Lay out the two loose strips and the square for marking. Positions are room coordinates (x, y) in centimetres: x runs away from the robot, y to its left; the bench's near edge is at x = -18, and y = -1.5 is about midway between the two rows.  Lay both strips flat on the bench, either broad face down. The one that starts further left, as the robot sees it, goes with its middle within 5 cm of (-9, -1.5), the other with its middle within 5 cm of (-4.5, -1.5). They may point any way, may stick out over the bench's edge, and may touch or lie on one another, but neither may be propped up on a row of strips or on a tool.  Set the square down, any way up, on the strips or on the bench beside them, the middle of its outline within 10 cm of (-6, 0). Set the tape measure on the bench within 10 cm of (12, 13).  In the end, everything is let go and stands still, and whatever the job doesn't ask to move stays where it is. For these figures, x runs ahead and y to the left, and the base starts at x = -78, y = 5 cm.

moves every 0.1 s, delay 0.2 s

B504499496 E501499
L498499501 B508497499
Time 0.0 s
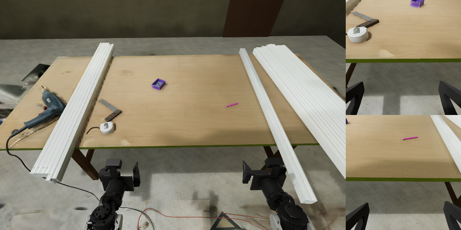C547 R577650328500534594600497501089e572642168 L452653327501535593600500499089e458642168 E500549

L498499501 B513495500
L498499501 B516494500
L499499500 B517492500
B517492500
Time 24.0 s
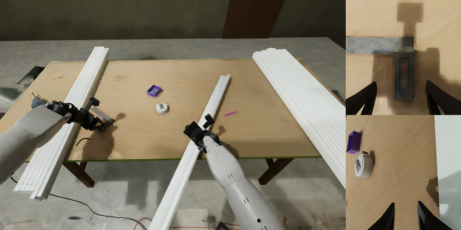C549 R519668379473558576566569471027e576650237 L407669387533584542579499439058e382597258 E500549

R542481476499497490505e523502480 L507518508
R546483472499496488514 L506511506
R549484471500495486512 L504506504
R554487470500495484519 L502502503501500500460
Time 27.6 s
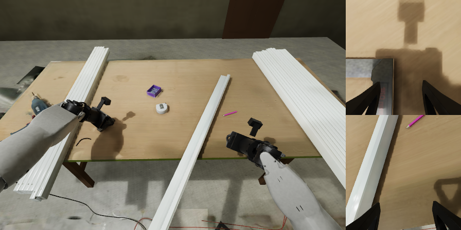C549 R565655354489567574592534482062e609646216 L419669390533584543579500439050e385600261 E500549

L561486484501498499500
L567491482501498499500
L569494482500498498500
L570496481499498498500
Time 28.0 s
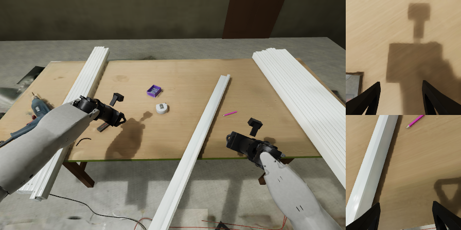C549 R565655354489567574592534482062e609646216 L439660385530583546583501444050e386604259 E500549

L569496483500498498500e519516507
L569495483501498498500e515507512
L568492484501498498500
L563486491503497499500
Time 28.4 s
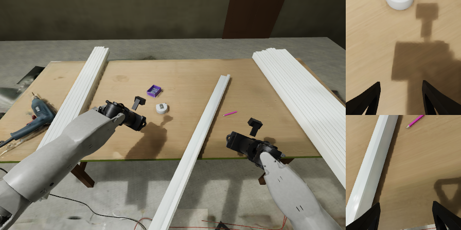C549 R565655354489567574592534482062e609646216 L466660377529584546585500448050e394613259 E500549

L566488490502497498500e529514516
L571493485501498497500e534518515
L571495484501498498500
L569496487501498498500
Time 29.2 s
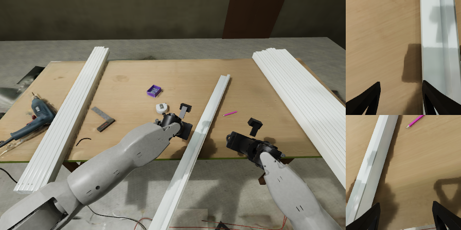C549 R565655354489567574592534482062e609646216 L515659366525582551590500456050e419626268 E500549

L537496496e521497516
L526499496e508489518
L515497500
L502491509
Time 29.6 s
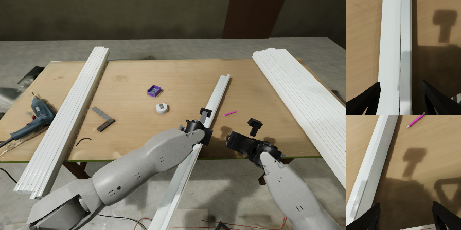C549 R565655354489567574592534482062e609646216 L533660360526582552590499457050e430628271 E500549

L501494506e499493507
L500497502e498494506
L500496502
L498496503
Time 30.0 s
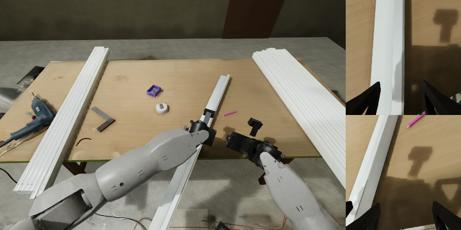C549 R565655354489567574592534482062e609646216 L535659361526581552590499457050e430626274 E500549

L498497503
L499497502
L499498502
L500499501
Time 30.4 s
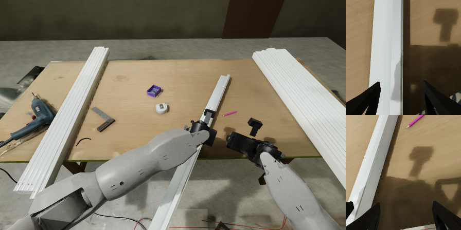C549 R565655354489567574592534482062e609646216 L535659361526581552590499457050e430625275 E500549

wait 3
L500502500
L499504501
L497510502e492488509
L496516503e491486511
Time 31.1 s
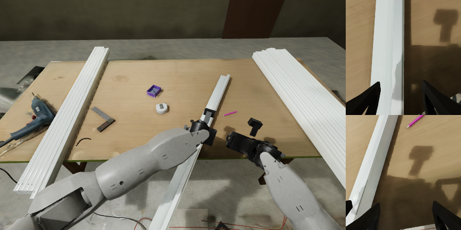C549 R565655354489567574592534482062e609646216 L535658362526581553590499457050e429625276 E500549

L494519506
L494518509
L498521503
L500521498e499496504
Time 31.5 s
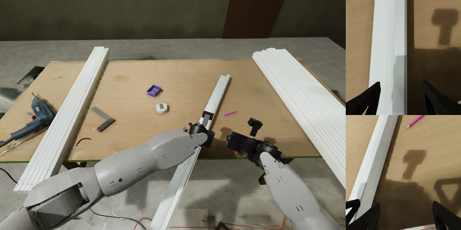C549 R565655354489567574592534482062e609646216 L534664363526581553591499457050e427622278 E500549

L500514499e498494506
L500507500
L497499504500499500460
L498499503500499501460
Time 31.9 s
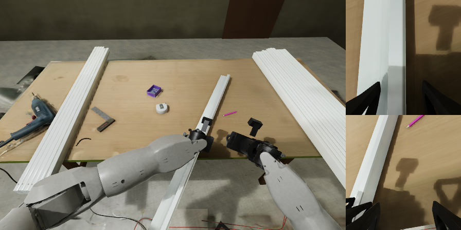C549 R565655354489567574592534482062e609646216 L534672362526581552590499457050e427621278 E500549

L499501500500499501463
L500501500500500500481e498495504
L498501500500500501481e498495504
L499499501500500500481
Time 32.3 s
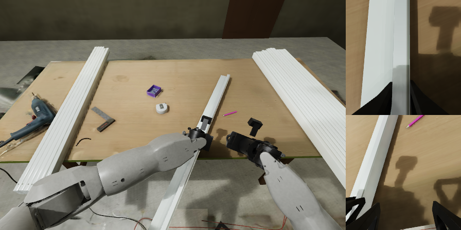C549 R565655354489567574592534482062e609646216 L534671363525581553591499458020e427621279 E500549

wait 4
L500498500
L500495499
L500488500
L498481501
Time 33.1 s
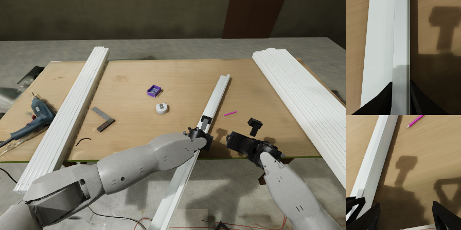C549 R565655354489567574592534482062e609646216 L534671363525581553591499458020e426620280 E500549

L497473506499500494490e488486508
L496468511497500489490e483482508
L489470520495499483490
L483476525494498480490
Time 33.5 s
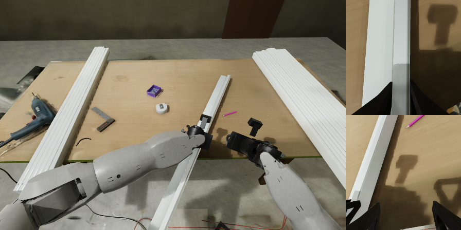C549 R565655354489567574592534482062e609646216 L533667362529583548590493457020e424618280 E500549

L481487524491499477490
L478496523490499477490
L479501522489499476490
L479503522489499476490
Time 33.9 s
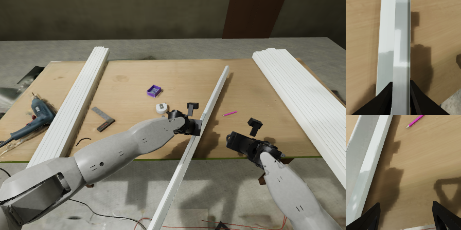C549 R565655354489567574592534482062e609646216 L528659370552576540584463460020e416614280 E500549

L483508519489499477490
L486510518490499479490
L493516512493499484490
L499520507496500488490
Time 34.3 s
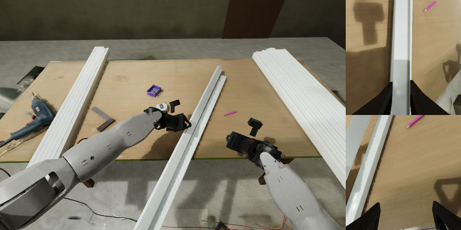C549 R565655354489567574592534482062e609646216 L518663378573561529568433470020e413614277 E500549

L505518503498500492490e508501505
L508514501499500496490e507499506
L506504503
L504503502
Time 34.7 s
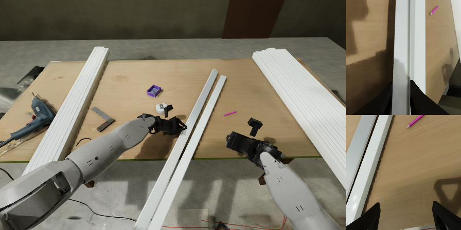C549 R565655354489567574592534482062e609646216 L516672380581552527558422475020e415616277 E500549

L504502500500501500514
L503501500500501500509
L503500500501500500508
L504499499
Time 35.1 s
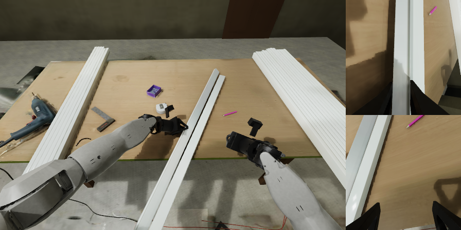C549 R565655354489567574592534482062e609646216 L517672381581551527557422475024e416616278 E500549

L504499499
L504498498e499496503
L503498499e499496503
L502497500
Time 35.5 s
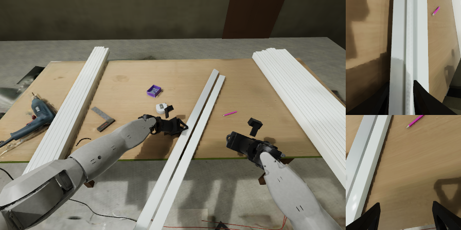C549 R565655354489567574592534482062e609646216 L516673381581552528558423475029e416616278 E500549

L500496502
L501498501
hold
hold
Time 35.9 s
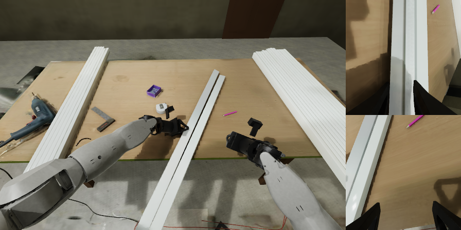C549 R565655354489567574592534482062e609646216 L517674381581552527558423475029e416615278 E500549

L499498501
L497497502
L491495503
L486493504
L473490506500501502500
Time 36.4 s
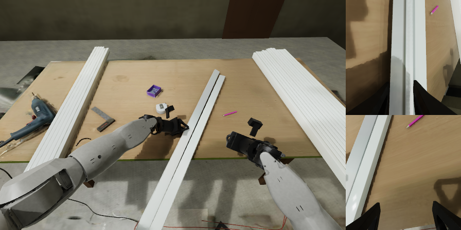C549 R565655354489567574592534482062e609646216 L517673381581551527558422474029e416615278 E500549

L462488508501501504500
L449488508503501509500
L440490506505502513500
L432492503507503517500
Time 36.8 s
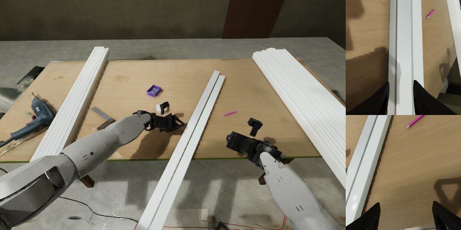C549 R565655354489567574592534482062e609646216 L509667383581552526558424472029e410611278 E500549

L428493503508504519500
L426495501508504520510
L425495501509504521510
L425496500510505521513
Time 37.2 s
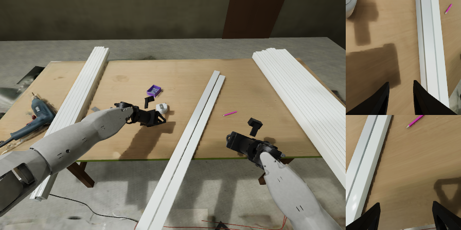C549 R565655354489567574592534482062e609646216 L485663384570566528571441461030e398601276 E500549

L425498500510504520507
L424499501510504520510
L425500500510504519507
L425502501509503517509
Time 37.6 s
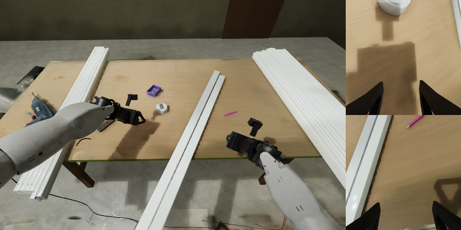C549 R565655354489567574592534482062e609646216 L458662384553578533580468449044e386591271 E500549

L426503501508503515506
L427505501506503512506
L428506501505502509500
L436506502503500506500
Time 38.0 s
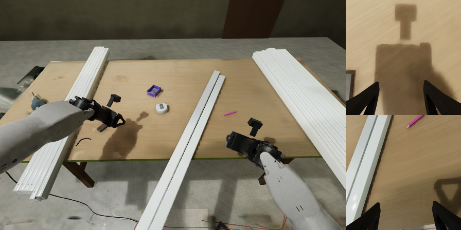C549 R565655354489567574592534482062e609646216 L433662384539583540579492440053e378584265 E500549

L446507501501499504500
L462507500
L476505500e500504497
L489504499e501505498
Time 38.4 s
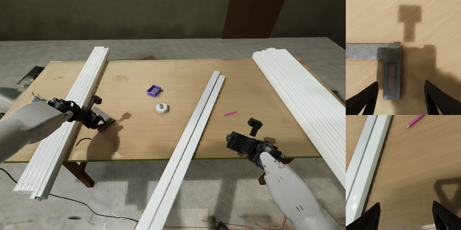C549 R565655354489567574592534482062e609646216 L410663385534584543579499439055e375581261 E500549

L494506498
L496509495
L496508496
L497505498
